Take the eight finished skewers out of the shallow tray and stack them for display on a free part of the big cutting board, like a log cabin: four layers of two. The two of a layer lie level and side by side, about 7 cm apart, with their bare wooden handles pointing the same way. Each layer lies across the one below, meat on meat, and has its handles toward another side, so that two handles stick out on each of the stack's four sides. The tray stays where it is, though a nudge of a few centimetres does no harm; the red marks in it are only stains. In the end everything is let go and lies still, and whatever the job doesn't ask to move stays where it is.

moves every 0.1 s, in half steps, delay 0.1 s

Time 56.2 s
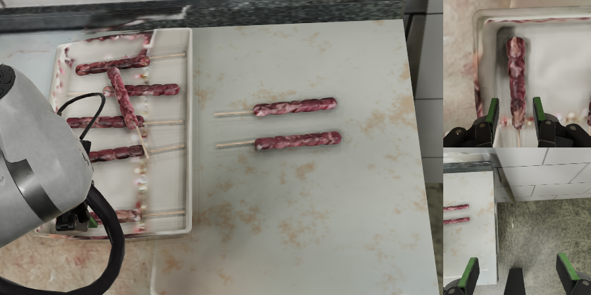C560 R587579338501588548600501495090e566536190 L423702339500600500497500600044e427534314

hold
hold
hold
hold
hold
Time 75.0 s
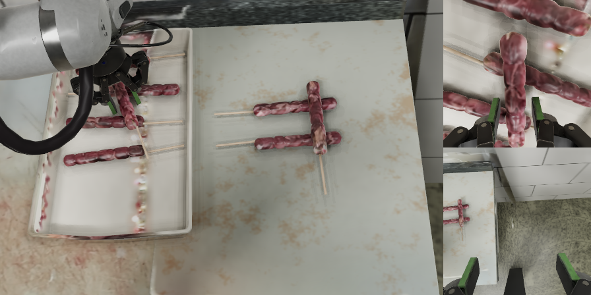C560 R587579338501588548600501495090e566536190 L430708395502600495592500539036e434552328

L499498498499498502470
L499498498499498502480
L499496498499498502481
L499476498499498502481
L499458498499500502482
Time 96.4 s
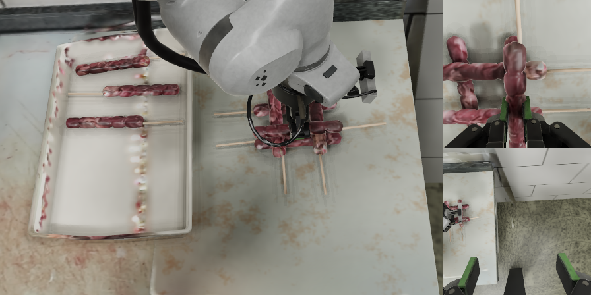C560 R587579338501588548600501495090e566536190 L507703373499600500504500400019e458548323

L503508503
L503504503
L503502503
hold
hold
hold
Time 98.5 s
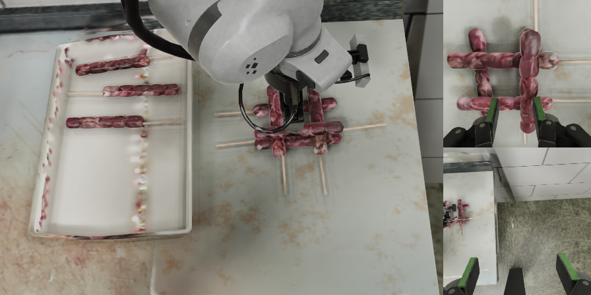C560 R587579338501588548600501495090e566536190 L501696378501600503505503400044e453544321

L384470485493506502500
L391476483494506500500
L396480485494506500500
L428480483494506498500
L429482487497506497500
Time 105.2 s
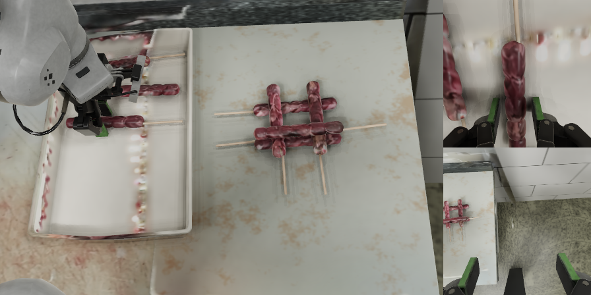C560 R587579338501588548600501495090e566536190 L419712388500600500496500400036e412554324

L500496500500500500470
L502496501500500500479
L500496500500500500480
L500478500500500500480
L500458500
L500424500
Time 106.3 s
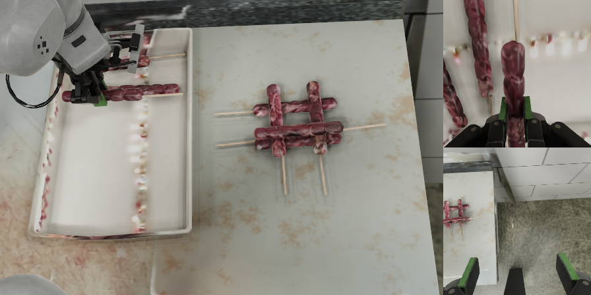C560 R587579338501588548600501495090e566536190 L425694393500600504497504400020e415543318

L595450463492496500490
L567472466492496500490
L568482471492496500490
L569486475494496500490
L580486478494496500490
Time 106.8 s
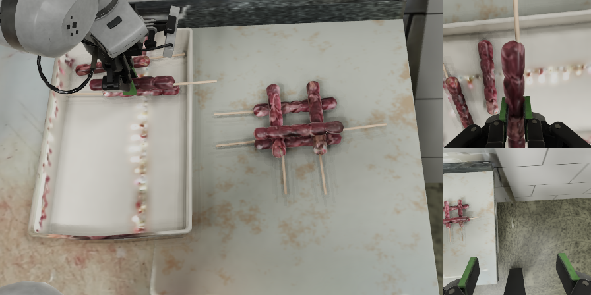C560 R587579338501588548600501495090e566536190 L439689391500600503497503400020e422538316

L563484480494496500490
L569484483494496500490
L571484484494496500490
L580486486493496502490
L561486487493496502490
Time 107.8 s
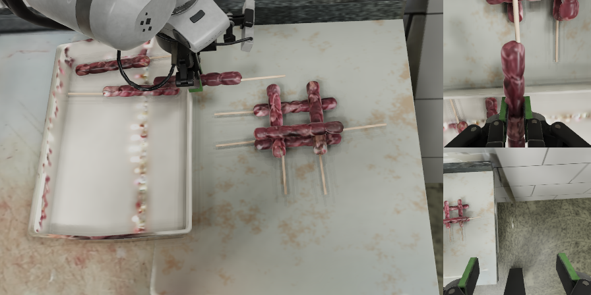C560 R587579338501588548600501495090e566536190 L468688390501600503500503400020e435538318

L571496498493496502490
L583498499494496500490
L566502499494496500490
L571506498494496500490
L575510499494496500490
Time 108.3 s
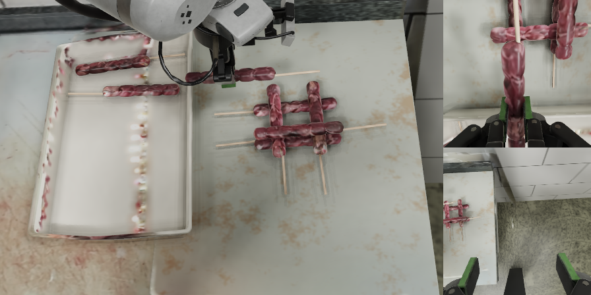C560 R587579338501588548600501495090e566536190 L481687390500600503501503400020e441539319

L585514500494496500490
L566512501492496500490
L568520500492496500490
L568526502494496500490
L565528503494496500490
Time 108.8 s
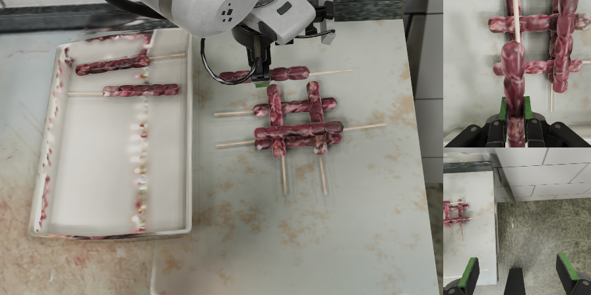C560 R587579338501588548600501495090e566536190 L495688390500600503502503400020e448542321

L558536501494496500490
L545540504493498502490
L532542504493498502490
L517532505495498503490
L509530505495496503490
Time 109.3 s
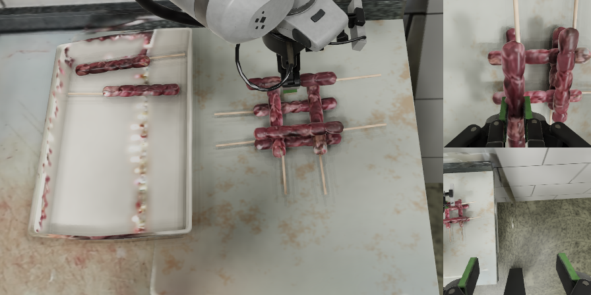C560 R587579338501588548600501495090e566536190 L505694390501600502502502400020e453547324

L503526505
L501526504
L501526502
L501526502
L499526502
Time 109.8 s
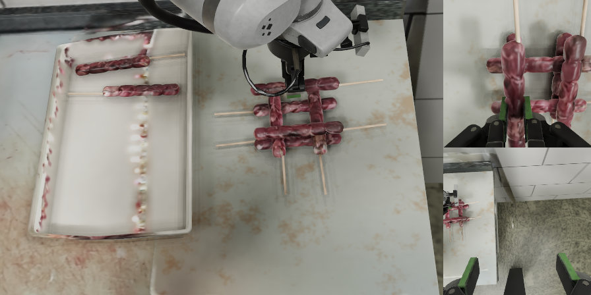C560 R587579338501588548600501495090e566536190 L506698390500600501503501400020e455551326

L499524502
L499520502
L501514504
L501508504
L501506504
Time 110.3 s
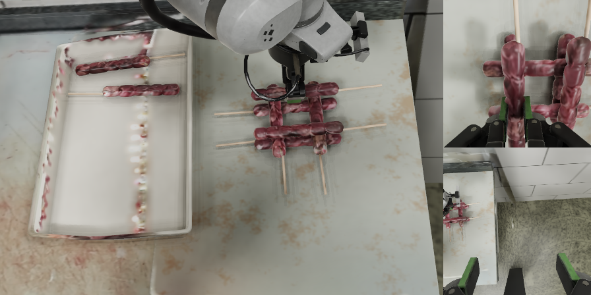C560 R587579338501588548600501495090e566536190 L506701390500600500504500400020e456553327

L501504504
L499504502
L499504502
hold
hold
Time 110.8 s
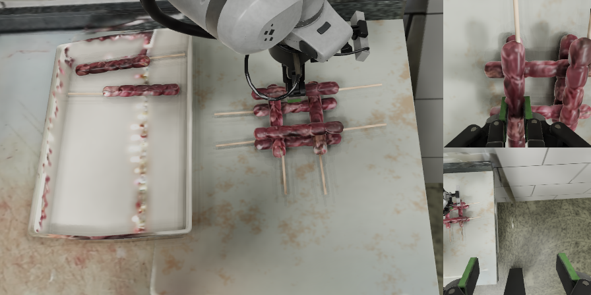C560 R587579338501588548600501495090e566536190 L506701390500600501504501400020e456554327

hold
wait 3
L499504498
L499510498
L501512498
L501514498
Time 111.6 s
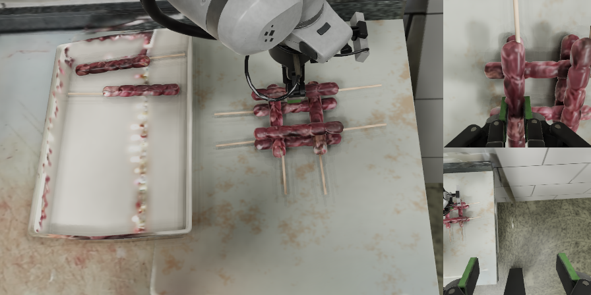C560 R587579338501588548600501495090e566536190 L506702391500600500504500400020e456554327

L502514499
L502510501
L502506501
L502504501
hold
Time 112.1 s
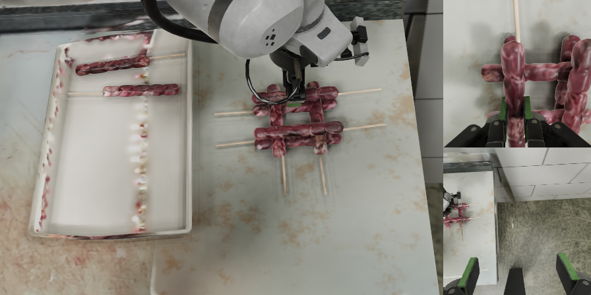C560 R587579338501588548600501495090e566536190 L506704390499600500504500400020e457556328

hold
hold
L501500502501500498514
L502500501501500498514
L502500501501500498514
L502500501501500498506
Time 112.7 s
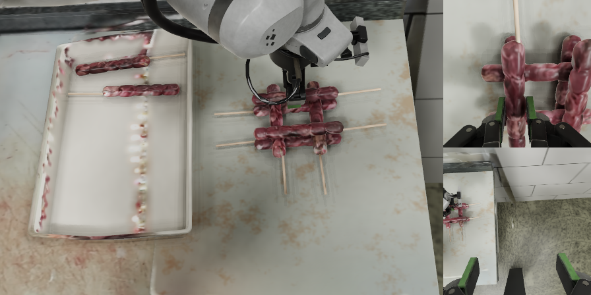C560 R587579338501588548600501495090e566536190 L506704390499600500504500400031e457556328

L502478501
L502458501
L475438508
L447420513
L416430513
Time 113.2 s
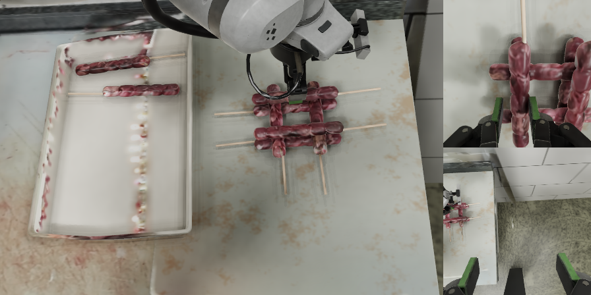C560 R587579338501588548600501495090e566536190 L506701393500600501505501400034e456554327

L395444507
L386460501494502500500
L414474489494502500500
L420480489494504500500
L424482490494504500500
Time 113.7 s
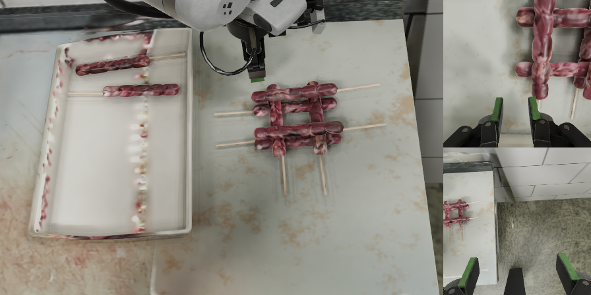C560 R587579338501588548600501495090e566536190 L490695400500600503507503400034e447549326

L416482496494504500500
L429480494496504501500
L422480496496504501500
L418480497496504501500
L409482500496504501500
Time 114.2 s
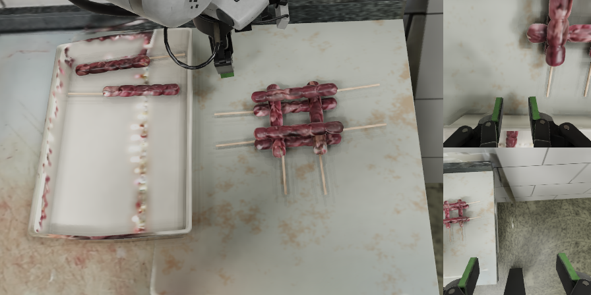C560 R587579338501588548600501495090e566536190 L477695403500600502507502400034e441549326

L424482496496504501500
L419484499496504501500
L418484503496504501500
L409484507496504501500
L424484505496504501500
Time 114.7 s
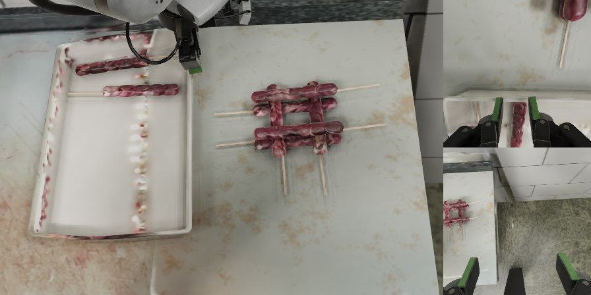C560 R587579338501588548600501495090e566536190 L462695406500600502508502400034e434549326

L421484508496504501500
L419486509494504500500
L411488514494502500500
L429490510494502500500
L426496513496504501500
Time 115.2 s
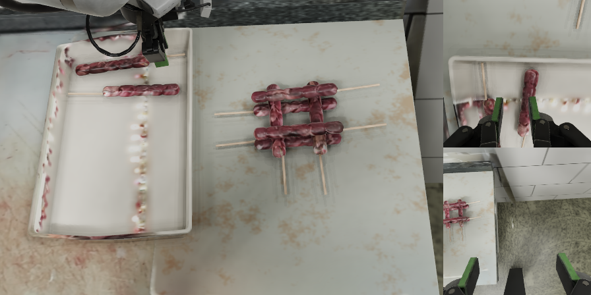C560 R587579338501588548600501495090e566536190 L447693410500600502509502400034e428549326

L424500515494504500500
L414504518494504498500
L430504514494504498500
L426510515
L423514517494502498500
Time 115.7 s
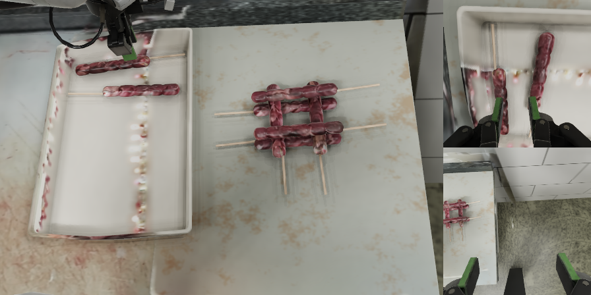C560 R587579338501588548600501495090e566536190 L433692414499600502509502400034e422551326

L423514519
L427520518
L436524514496504499500
L449526511497504497500
L467520506495504497500
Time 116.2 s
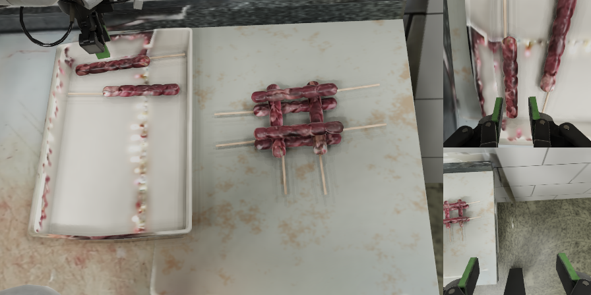C560 R587579338501588548600501495090e566536190 L420695418499600502510502401034e417555327

L476520504495504497500
L481520501494504498500
L484520500494504498500
L484520498494504498500
L486516496
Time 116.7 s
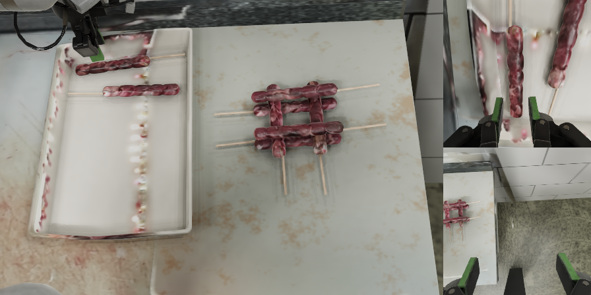C560 R587579338501588548600501495090e566536190 L417699420500600502510502401034e416559328

L489516495
L489516493
L492518492
L492514492
L491510494
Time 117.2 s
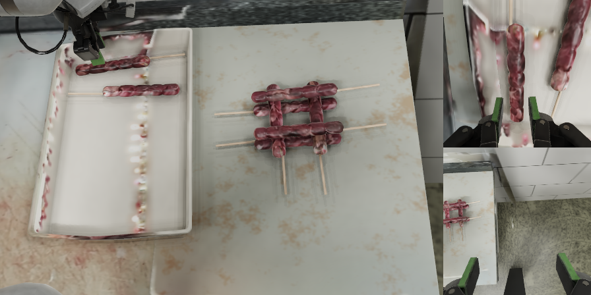C560 R587579338501588548600501495090e566536190 L416702420500600501510501401034e415562329

L491504494
L491502495
L491500494
L493500494
L493500494
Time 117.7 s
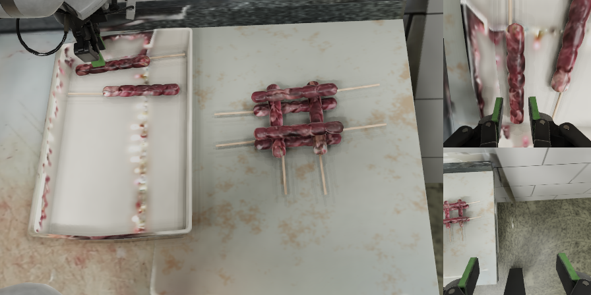C560 R587579338501588548600501495090e566536190 L416703420500600501510501400034e415563329

L495500495
L497500497
hold
hold
L504500499
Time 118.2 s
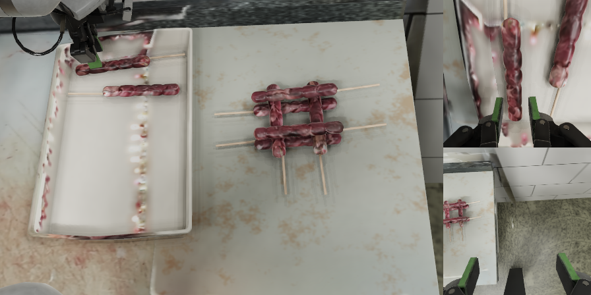C560 R587579338501588548600501495090e566536190 L414703419500600500508500400034e415563329

L504500499
L504500501
hold
hold
hold
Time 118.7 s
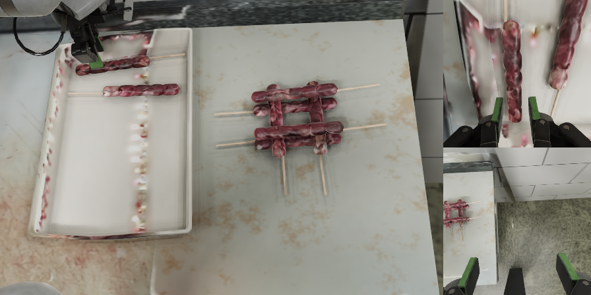C560 R587579338501588548600501495090e566536190 L415703419500600500508500400034e414563329

hold
L498514501
L497526503
L497532503
L497534505
L496532507
L494528507
L494522509
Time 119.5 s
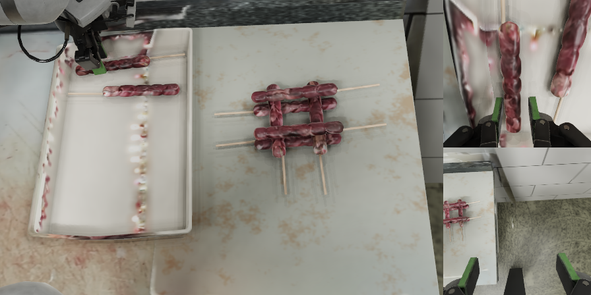C560 R587579338501588548600501495090e566536190 L415708419501600498509498400034e414567330

L494520509
L494520509
L494520509
L494516507505500503500
L494510507505500505500
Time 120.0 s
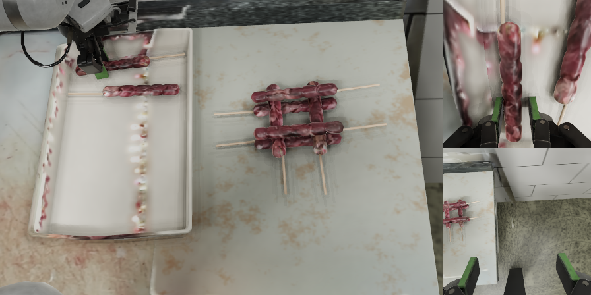C560 R587579338501588548600501495090e566536190 L415711419502600498509498400034e414570331

L494506509505500505500
L494506509505500505500
L494506509505500505500
L494506507505500505500
L496506507505500505500
L497506505
L498506501
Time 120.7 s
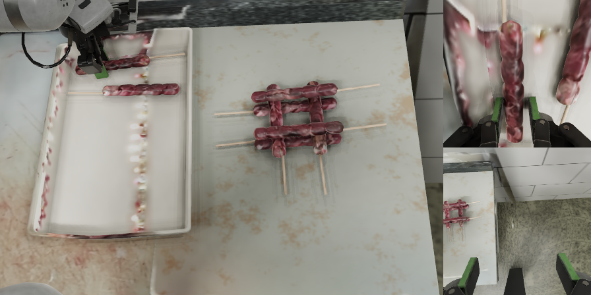C560 R587579338501588548600501495090e566536190 L415712420501600499509499400034e414570331

L498506499
L498506499
L499506498
L499506498
L499506498
L499504498
L499504498
L499504498
L499504498
L499504498500498500466
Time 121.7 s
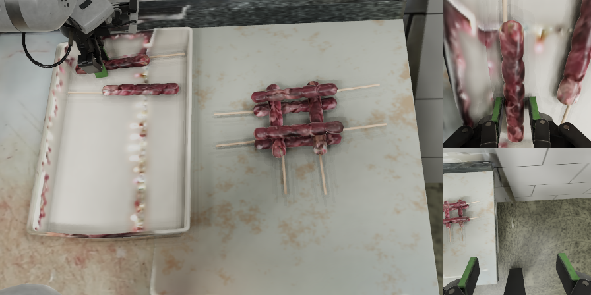C560 R587579338501588548600501495090e566536190 L415712420500600500508500400034e415570332

L499504498500498500466
L501504498500498500470
L501502496500498500479
L501502496500500500480
L501502496500500500481
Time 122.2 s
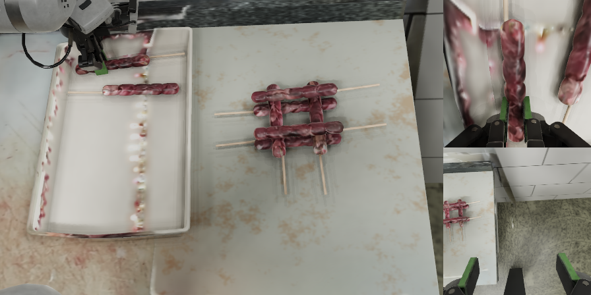C560 R587579338501588548600501495090e566536190 L414712420500600500509500400019e415570331

L501480496500500500481
L501460496
L501420496
L502382494500498500490
L535358478498484499490
L568346456496470499490
L566380447493474496490
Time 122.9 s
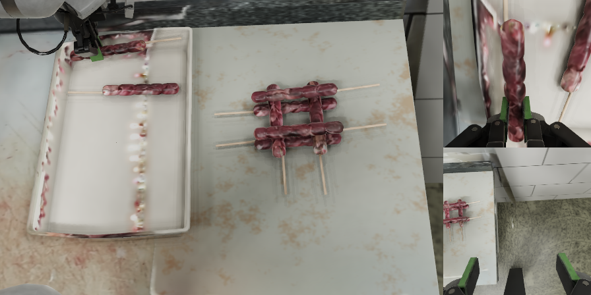C560 R587579338501588548600501495090e566536190 L415702423499600503513503401019e416564330

L577412436492474498490
L580440432492470498490
L589456431492466498490
L569462444495474497490
L569464450499474498490
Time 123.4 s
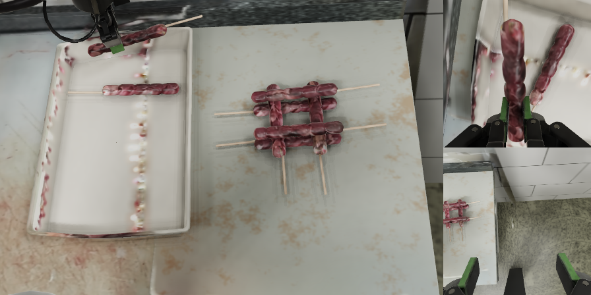C560 R587579338501588548600501495090e566536190 L429692416499600501531501405019e422552326

L569464452501470498490
L574466449500466500490
L584466448500462500490
L591466448500460500490
L584466450501464498490
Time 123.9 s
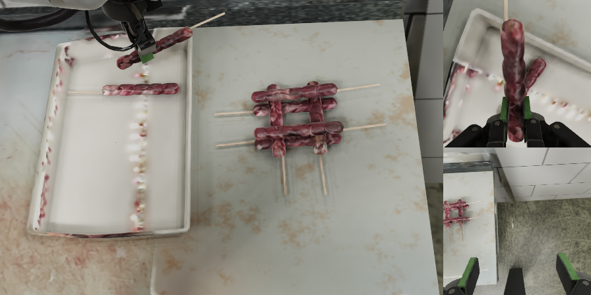C560 R587579338501588548600501495090e566536190 L443692409499600500550500413019e430548325

L584466450501462498490
L582466449501460498490
L573466453501464498490
L576466454501462498490
L581468453501460498490
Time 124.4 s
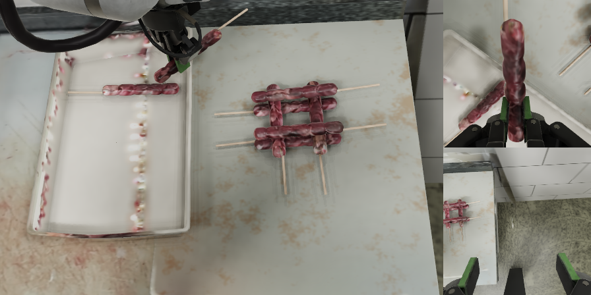C560 R587579338501588548600501495090e566536190 L459692402499600500569500428019e439544323

L576468456501464498490
L580468455501464498490
L583468454501462498490
L576470456501464498490
L580470455501462498490
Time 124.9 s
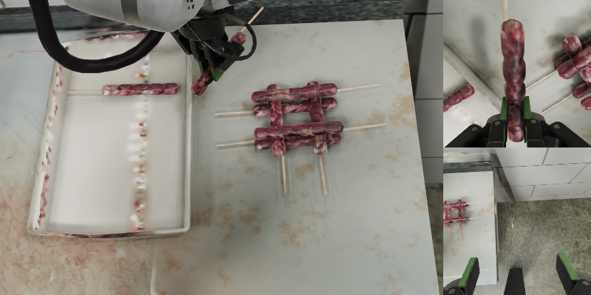C560 R587579338501588548600501495090e566536190 L474691396499600500584500446019e448542321

L583470454501462498490
L580470455501464498490
L583470454501464498490
L585472454501462498490
L587472455502462499490
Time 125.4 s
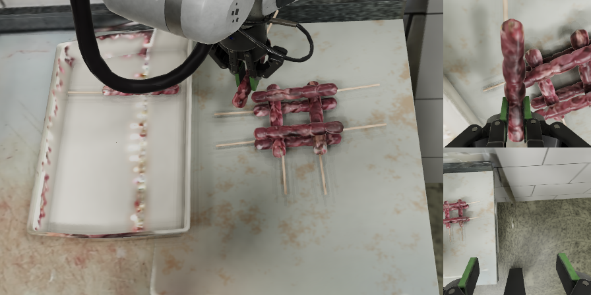C560 R587579338501588548600501495090e566536190 L491691389499600499595501469019e459541318

L589476453502464499490
L590478451501464498490
L587480455501468496490
L575486460501472496490
L563492467501476496490
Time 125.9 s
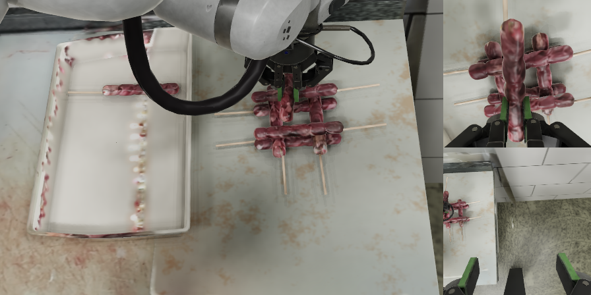C560 R587579338501588548600501495090e566536190 L506691382498600500599502489019e467541314

L553496473501480498490
L536496481499486498490
L528504487499488496490
L525508492499490496490
L522510496499492496490
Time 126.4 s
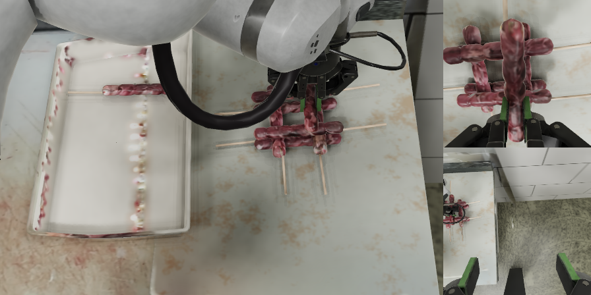C560 R587579338501588548600501495090e566536190 L513692378498600500600502499019e472541312

L524510496501492496490
L525504498501494496490
L523504500
L520506501
L518508503
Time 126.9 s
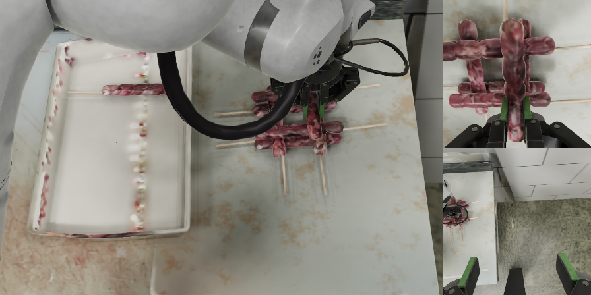C560 R587579338501588548600501495090e566536190 L514695377498600500600502503019e474543313

L517508505
L517502505
L519496505
L520492503
L520490503
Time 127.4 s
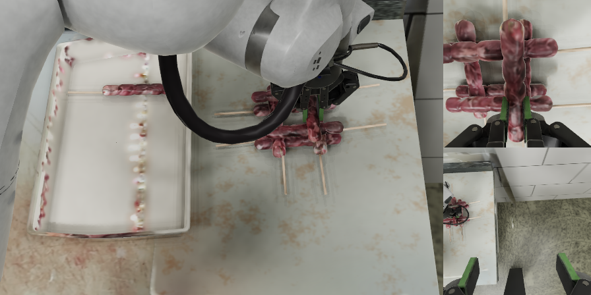C560 R587579338501588548600501495090e566536190 L514698377498600500600502503019e474545314

L518490503
L516492502
L510494501
L504496499
hold
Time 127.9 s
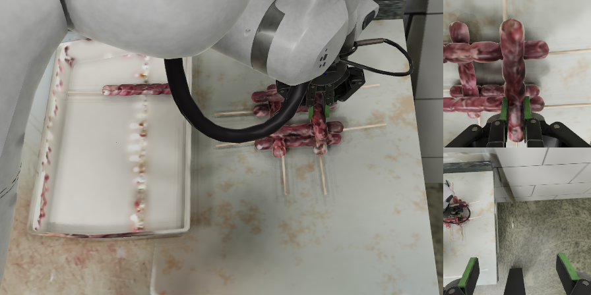C560 R587579338501588548600501495090e566536190 L516697377499600501600501505019e475545313

hold
hold
hold
hold
hold
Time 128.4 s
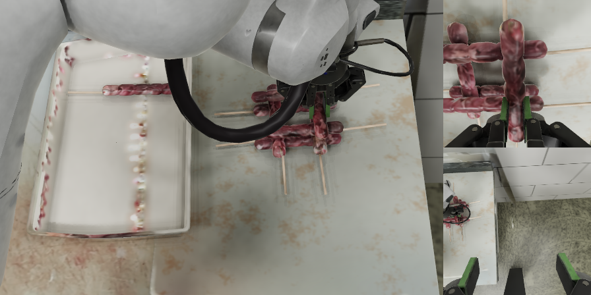C560 R587579338501588548600501495090e566536190 L516697377500600501600500504019e475545313

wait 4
L497504497
L497510497
L499512496
L499516496
L499520496
L501518496
L501514498
L502512501
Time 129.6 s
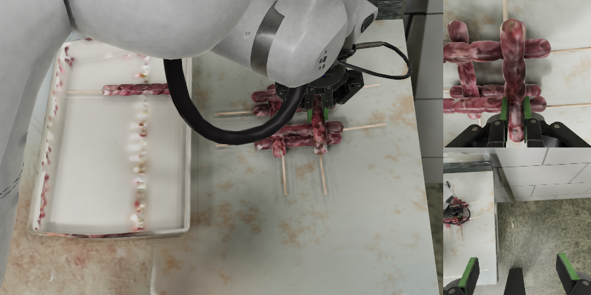C560 R587579338501588548600501495090e566536190 L516698377499600500600501504019e475545314

L503508503
L503508503
L503508503
L503508503
L503508503
L505506503
L505502505
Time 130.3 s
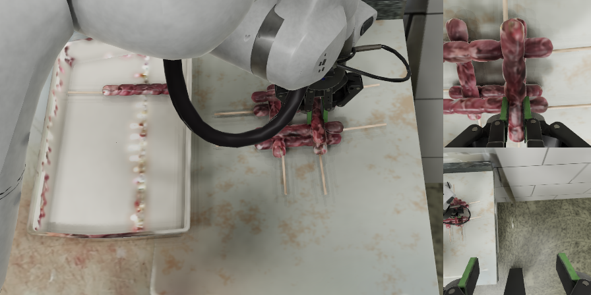C560 R587579338501588548600501495090e566536190 L515699376499600500600501504019e475546314

L503500505
hold
hold
hold
hold
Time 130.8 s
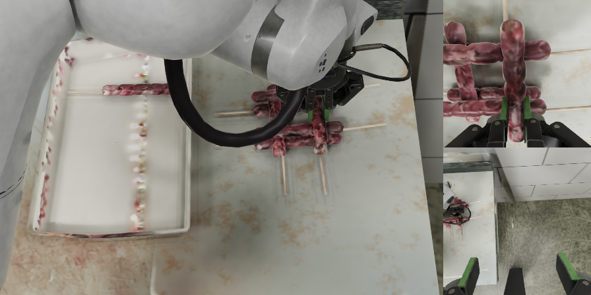C560 R587579338501588548600501495090e566536190 L516699377500600500600500504019e475546314

hold
L501500498500500500526
L501500498500500500526
L501500498500500500526
L498498499500500500516
L498478499500500500506
